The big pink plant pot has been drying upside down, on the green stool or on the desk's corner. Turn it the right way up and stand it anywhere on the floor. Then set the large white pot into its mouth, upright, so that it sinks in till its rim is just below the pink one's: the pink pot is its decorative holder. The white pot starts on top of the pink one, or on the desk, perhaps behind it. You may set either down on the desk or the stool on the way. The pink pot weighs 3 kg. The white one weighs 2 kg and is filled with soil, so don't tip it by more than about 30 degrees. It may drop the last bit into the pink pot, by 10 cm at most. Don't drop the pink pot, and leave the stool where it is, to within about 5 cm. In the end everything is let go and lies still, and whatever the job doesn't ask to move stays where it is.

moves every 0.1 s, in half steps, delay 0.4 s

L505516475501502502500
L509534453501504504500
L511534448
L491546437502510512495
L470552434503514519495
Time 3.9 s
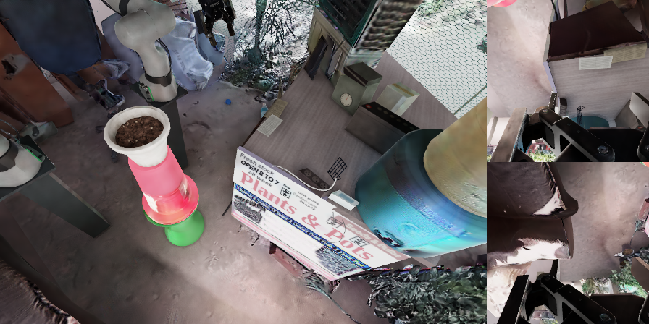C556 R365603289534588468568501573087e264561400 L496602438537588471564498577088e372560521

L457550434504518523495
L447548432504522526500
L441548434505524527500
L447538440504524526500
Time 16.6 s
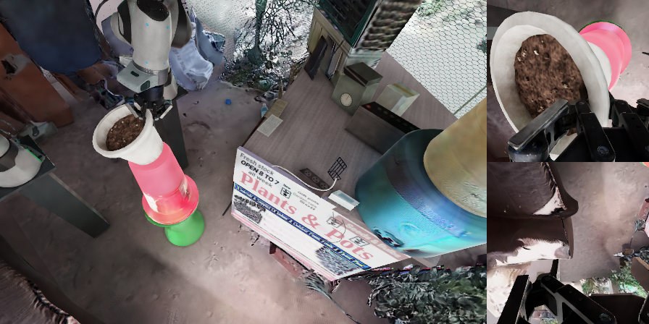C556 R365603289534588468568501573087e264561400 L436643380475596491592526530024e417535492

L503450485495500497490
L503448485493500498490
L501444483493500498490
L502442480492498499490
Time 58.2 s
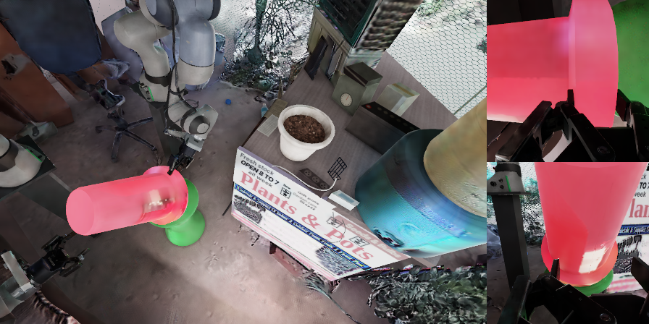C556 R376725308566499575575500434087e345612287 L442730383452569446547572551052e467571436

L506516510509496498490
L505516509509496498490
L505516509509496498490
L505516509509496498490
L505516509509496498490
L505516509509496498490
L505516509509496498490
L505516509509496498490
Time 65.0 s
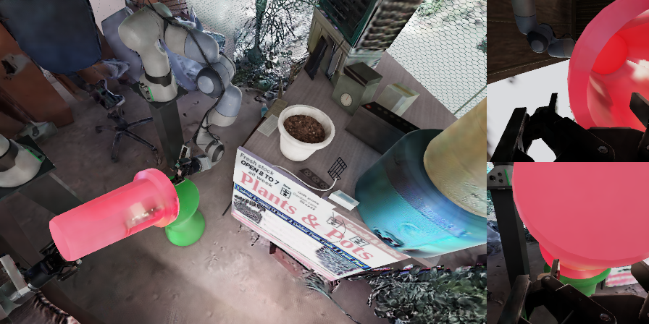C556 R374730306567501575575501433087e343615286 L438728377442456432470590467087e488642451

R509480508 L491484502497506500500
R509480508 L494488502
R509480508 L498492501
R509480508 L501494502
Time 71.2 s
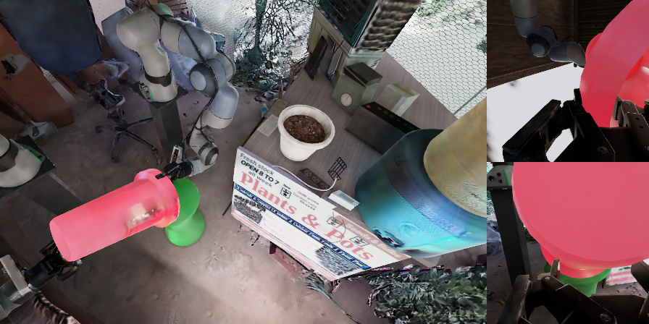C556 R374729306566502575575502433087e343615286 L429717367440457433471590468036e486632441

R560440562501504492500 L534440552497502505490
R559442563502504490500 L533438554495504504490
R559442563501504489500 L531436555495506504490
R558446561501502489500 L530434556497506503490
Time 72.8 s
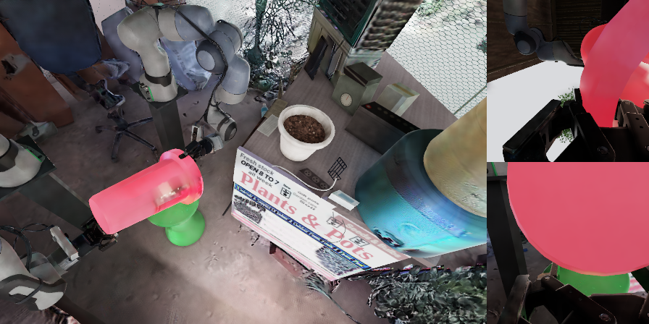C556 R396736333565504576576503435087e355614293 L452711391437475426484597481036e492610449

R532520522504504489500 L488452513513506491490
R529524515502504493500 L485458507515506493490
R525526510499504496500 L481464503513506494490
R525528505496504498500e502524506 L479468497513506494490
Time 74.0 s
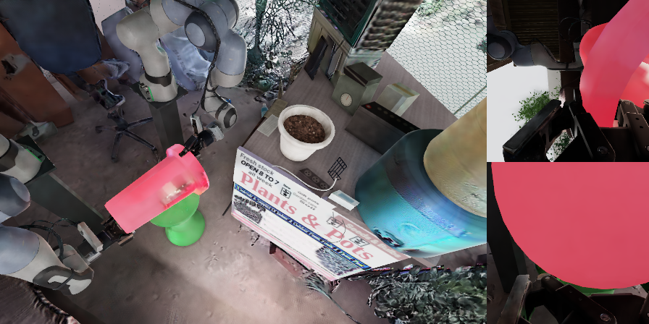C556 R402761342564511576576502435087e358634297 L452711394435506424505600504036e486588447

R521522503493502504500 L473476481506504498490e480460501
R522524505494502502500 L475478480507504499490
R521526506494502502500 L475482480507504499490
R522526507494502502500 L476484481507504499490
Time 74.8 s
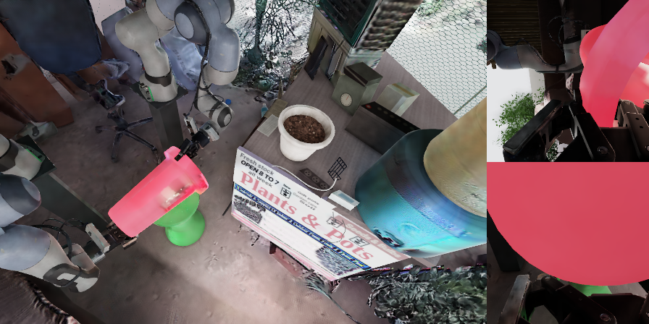C556 R402776341564523574576501434087e359641300 L448714390436519425513598514036e480582443

R522508510500502500500e504506507 L484490485505502503490
R522504510500502500500 L487490488
R522500510 L488488486504502505490
R521498509497502503500 L491488489
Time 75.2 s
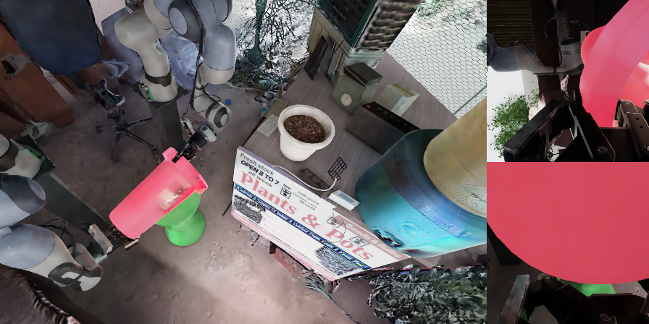C556 R402782341563526573576501435087e359644302 L445714388437524426517597517036e478579442

R519498507492502506500 L492486491
R518502509489502509500 L494486492
R518500509489502509500 L495486494502502506490
R518498509491502508500 L495486494
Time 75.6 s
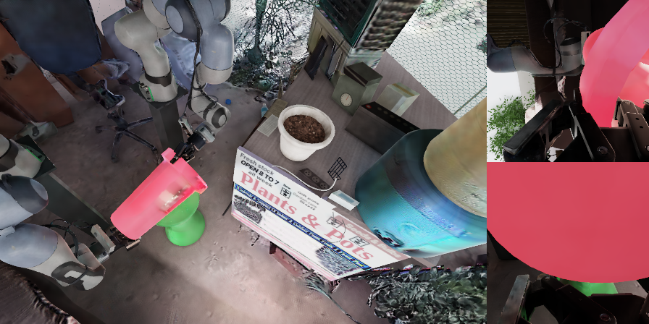C556 R403785341562528573576501435087e358647303 L444715387437526427519596519036e476578441

R516496510492502506500 L495486494
R516494510494502505500 L493486495
R515494511495502504500 L493488498
R515492511495502504500 L492488499
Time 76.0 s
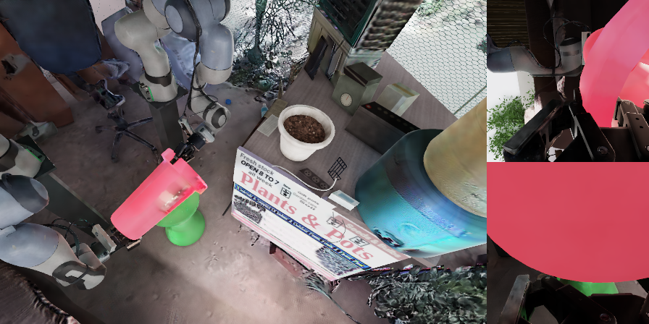C556 R403786341562531573576501435087e359646303 L444715386437527427518596519036e476578440

R515492511 L493490501
R515490511 L491490502
R515490511 L491490502
R515490511 L494490502
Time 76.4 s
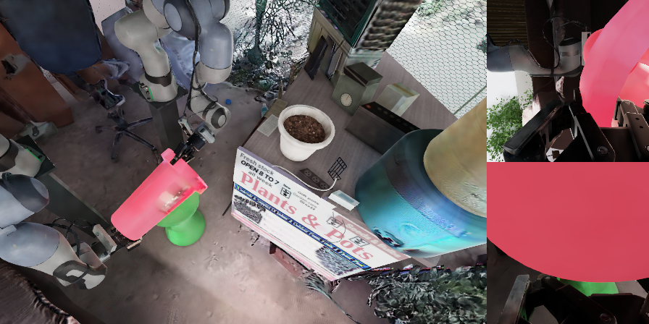C556 R403787341561532572576501435087e359646303 L444714385437528428518596521036e476577441

R515490511 L496492501
R515490511 L498492501
R515488511 L498492501
R515488511 L498494501
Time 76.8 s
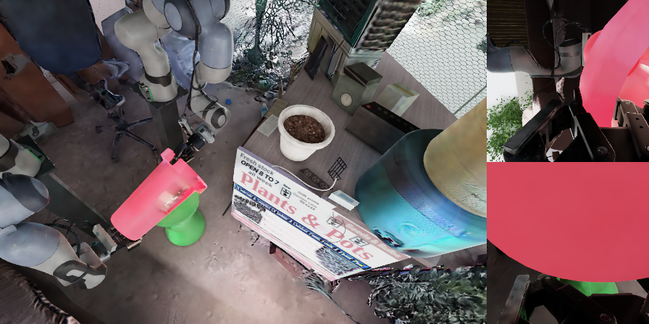C556 R403787341561532572576501435087e359646303 L444714385436527428518596521036e476577441

R515488511 L500494500
R515488511 L500494500
R513488510 L500494500
R513488510 L502496499
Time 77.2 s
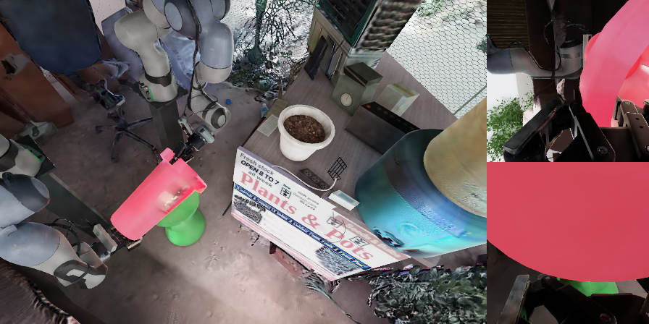C556 R403787341561532572576501435087e360646303 L443714386436527428517596521036e476577441

R513488510 L503496497
R513488510 L503496497
R513488510 L503496497
R513488510 L503496497
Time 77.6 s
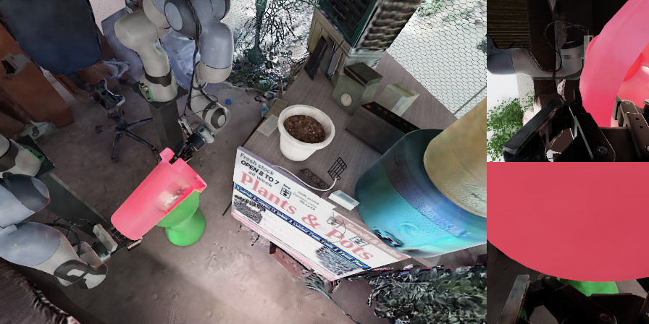C556 R403787341561532572576501435087e360646303 L443714386435526428517596521036e476577441

R513488510 L503498497
R513488510 L504498499
R513488510 L504498499
R513488510 L504500499
R512488508 L515500508
R512488508 L526500518
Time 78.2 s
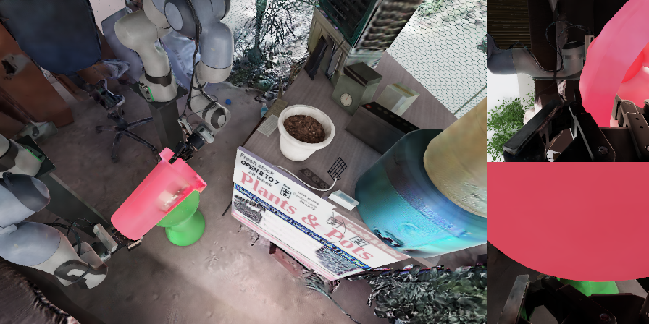C556 R403787341561533572576501436087e360646304 L443713386435526428516597520036e476577441

R512488508 L537498529
R510490505497504503500 L548496538
R503492500495504504500 L556490544
R496498493495502504500 L563486549
R490502488494502505500 L568482549500496497490
R486506483494500502500 L573478551
R483494483494500502500 L577476553500494497490
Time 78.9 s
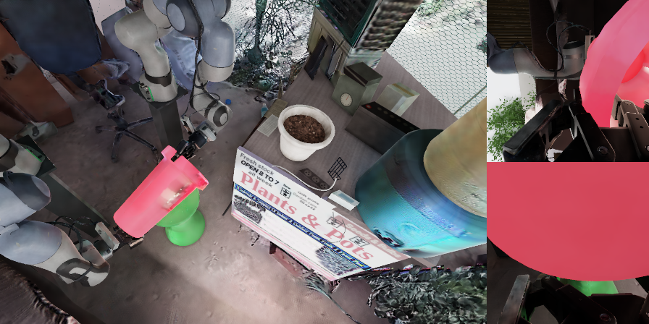C556 R406786343562531572576501435087e361645304 L445713389435525428516597520036e477577442

R481480487 L582474553500494497490
R482454494 L586476555502492496490
R486430496 L589476555502492496490
R486412496 L588478554500492494490
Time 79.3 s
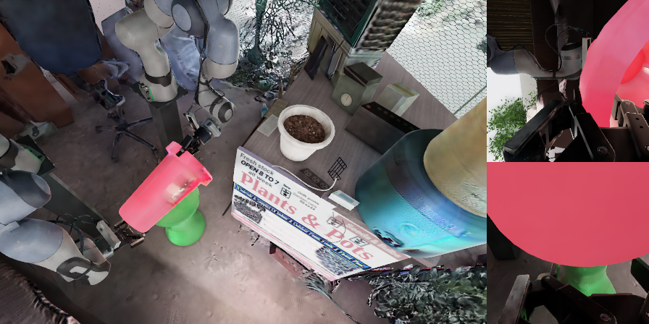C556 R407784343562532571575501434087e362642304 L450712396435524428515597519036e479577446

R488402495 L588478551500492494490
R488422495 L578480539500492494490
R489422493497500505500 L576480537500492494490
R488422492494500508500 L575480539500492494490
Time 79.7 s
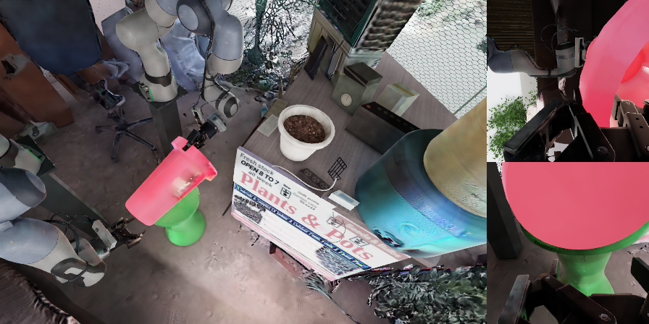C556 R406777342562533571575501434087e363635302 L456711404435524428515597519036e481577449

R489440493494498508500 L570482533500492494490
R491434492492498512500 L574482537502492496490
R495428491489496515500e503394516 L578482542502492496490
R496444493492496515500e503412516 L574482537500492497490
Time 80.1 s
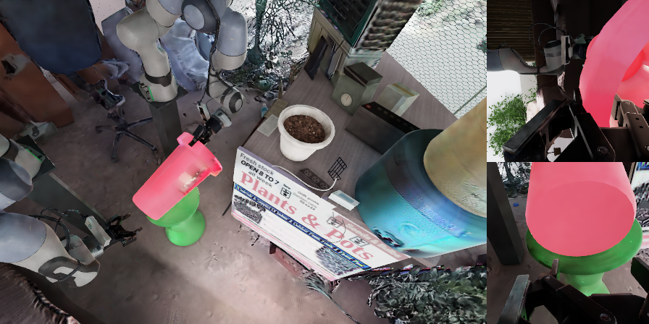C556 R405765341562534571575501434087e365623301 L461711409436524427515597520036e483577453

R501434492490496519500 L578482542499492496490e509490542
R504426489487498522500 L579484546499492496490
R505440490490498519500 L572484538499492496490
R507430489487498522500 L576486543500492497490
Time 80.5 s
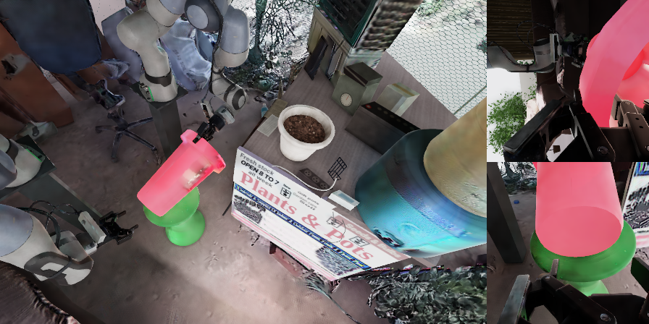C556 R404753339560539570575502434087e365607302 L466710414437525426514597520035e484577456

R508424485485498526500 L580486545500492497490
R508442485487498522500 L574486537500494497490
R510432481485498523500 L576488540500494497490
R510428478484498524500 L576488543499494496490
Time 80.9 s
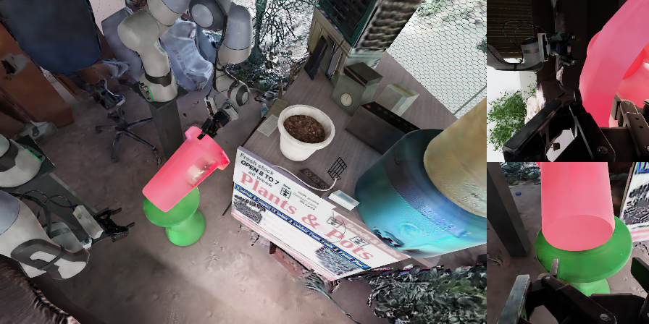C556 R403742338556548568576504435087e365592306 L471709419439525425514597520035e486577459

R507442478485500523500 L571490537499494496490
R507442478487498522500 L572490538500494497490
R507446481487498519500 L571492537500494497490
R506454479489496518500 L570492535
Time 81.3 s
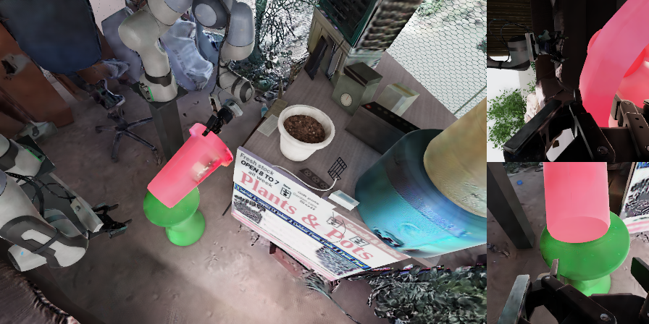C556 R403732337550558565575508435087e364577314 L476709424439525425514597521035e487577462

R507460478490496516500 L567492532
R507468478493496514500 L564492532
R510476478493496511500 L563492531
R510484478495496510500 L562492529
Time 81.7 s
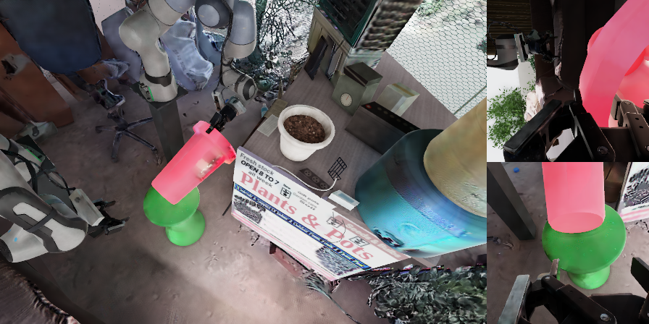C556 R403723336545567560574511433087e361565323 L480708428440525424514597521035e488577464

R510488478495496510500 L560492527
R513488478495496510500 L560490527
R515488477494496508500 L560490527
R516488479495496507500 L558490524
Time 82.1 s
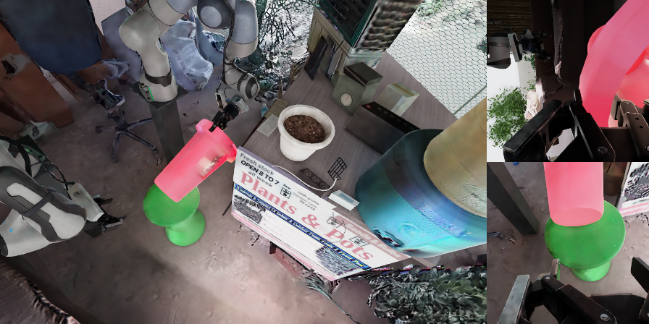C556 R403717336541571557573512433087e358559328 L483708431440525424514597521035e489578466

R516492479497496505500 L552492521
R514496480498496504500 L550492518
R514500480498496504500 L546492516
R514504480498496504500 L544492515
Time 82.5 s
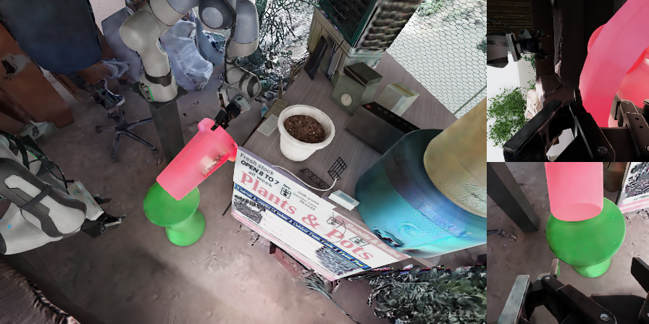C556 R403715335539573556573513433087e356556330 L485708433440525424514597521035e489579467

R516504479498496504500 L544492515
R520502480 L544492515
R518504484 L542492512
R513506491 L532494510
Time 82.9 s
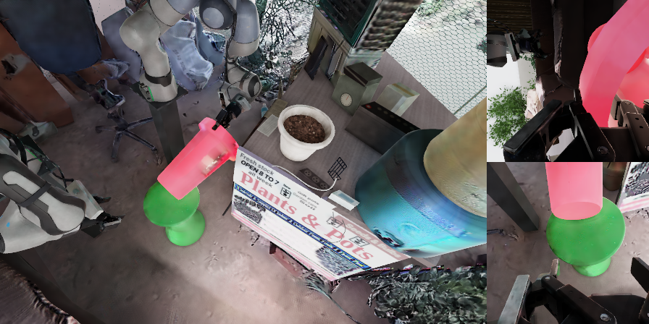C556 R402714335538573556573514433087e355555331 L486708434440525424514597521035e489579467

R503508497 L518496503
R497510500 L504498499
R496510501 L495500494
R496510501 L492500491
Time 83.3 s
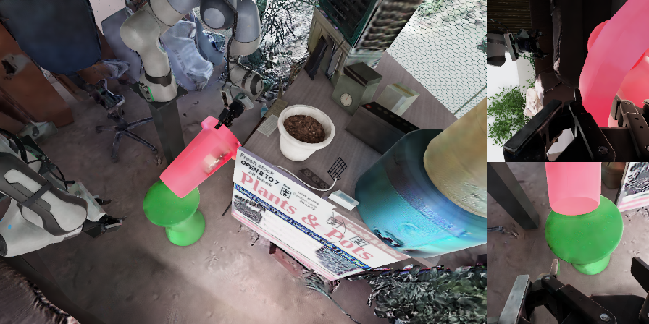C556 R404713333537574556573514433087e355555331 L490707435441526423515597521035e490579468

R497508500 L492500491
R500506500 L492500491e501498504
L492502491e501498504
L492502494
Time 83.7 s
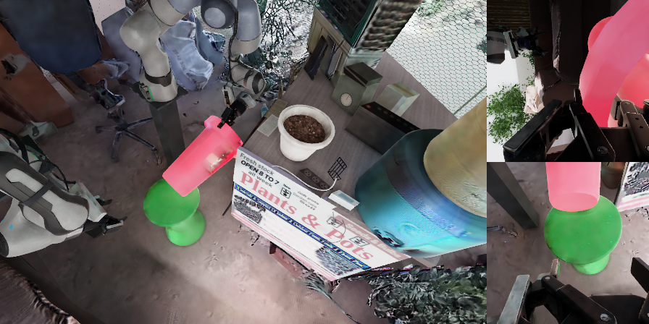C556 R405714333536575556574514434087e356556331 L493707436442526423515596521035e490579469

L492502494
L493502495
L493502495
L493502495
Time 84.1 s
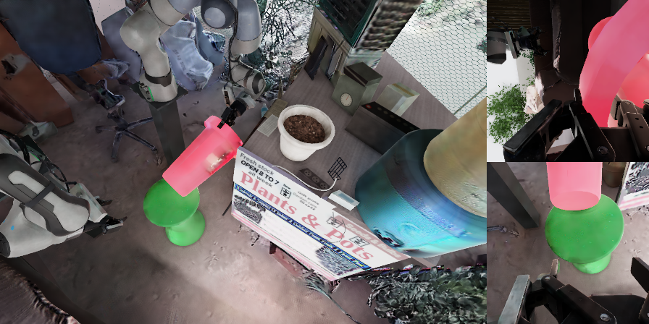C556 R404715333536575556573515434087e356556331 L493707436442526423515596521035e490579469

L493502495
L492502497
L492504497
L492504499
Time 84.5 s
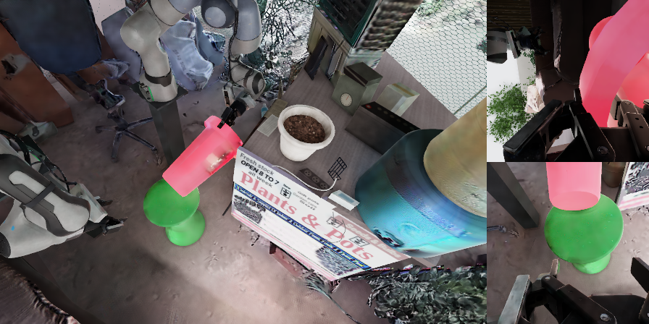C556 R405715333536575556573514434087e356556331 L493707436442526423515597521035e490579470

L493504501
L493504501
L494504502
L494504502
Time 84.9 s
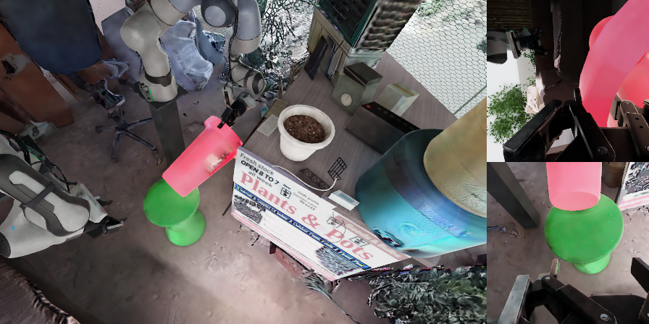C556 R405715333536575556573514434087e356556331 L493707435442526423515597521035e490579470

R501484526499486498500 L489496496503500497490
R503470550497472497500 L482488491505500496490
R504454573496460495500 L477482485508500494490
R507440589496454495500 L473478481509500492490
R503444574496466495500 L477482483508500494490
R494440576496466498500 L476482481508500494490
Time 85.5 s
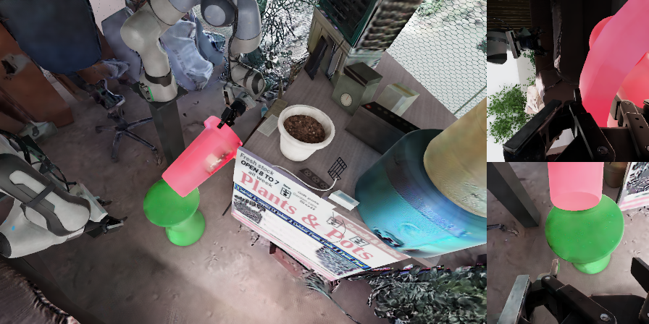C556 R404715333534575557576514436087e356556331 L492706435442526423516597521035e489578470

R484440577496462498500 L476482481508498494490
R482450560497472500500 L483486486506498495490
R481448567496468501500 L483484486508498494490
R476446573496464501500 L483482483508498494490
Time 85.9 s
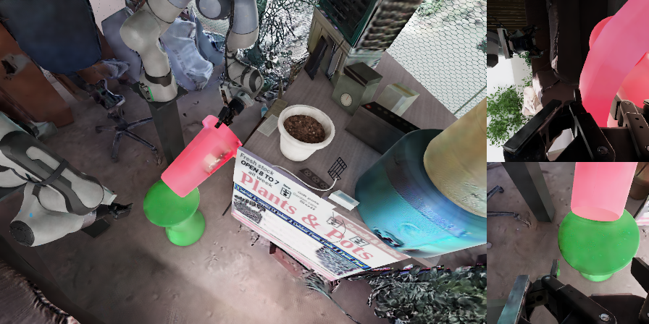C556 R406710344524575562588510454087e356553336 L489703433443530424519595524035e486572469

R469442581494456502500 L480480480509496492490
R466440587491454502500 L479478478511496491490
R461440586490452503500 L478478477511496491490
R457440582488452502500 L478478474511496491490
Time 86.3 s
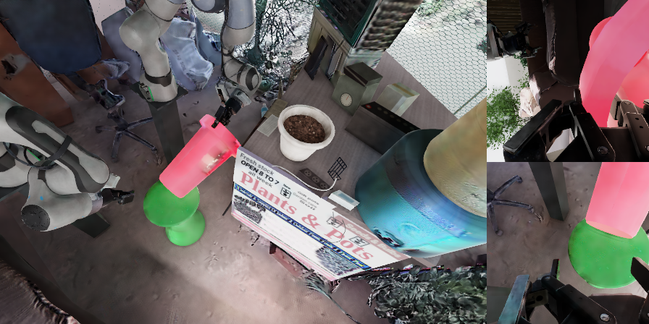C556 R405705353513576563596508472087e353549342 L486701431444534424521594526035e482567468

R451442576488452502500 L481478474512494492490
R449446570487452503500 L482480473513494491490
R447448561486454502500 L482480473513494491490
R446452557483454501500 L485480473513494491490
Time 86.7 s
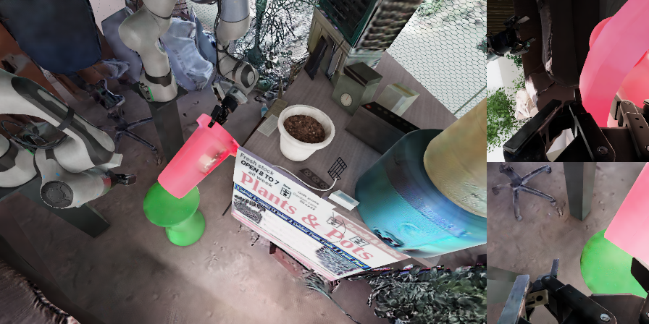C556 R401699364496579562600508497087e348545348 L482698428445538425525592529035e476561467

R445454550483454501500 L485482473513494491490
R444454545480454501500 L487484472513494491490
R446456538479454500500 L485484470513494491490
R446458533479454500500 L487484469513494491490
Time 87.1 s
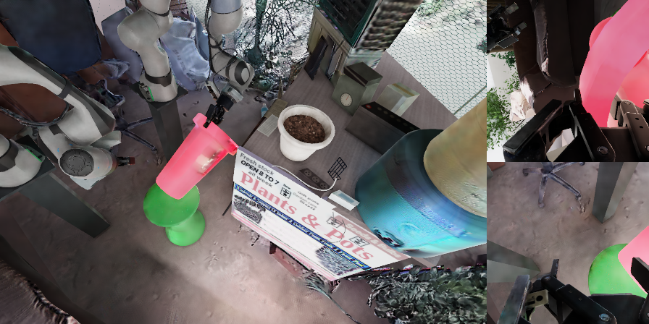C556 R395693374480582554597509524087e342541355 L477695425448543427528590533035e469555467

R448460528477456498500 L486484468513494491490
R449460523476456497500 L486484465513494491490
R453462516475456495500 L487484464515494490490
R455462512474456494500 L488486461515494490490
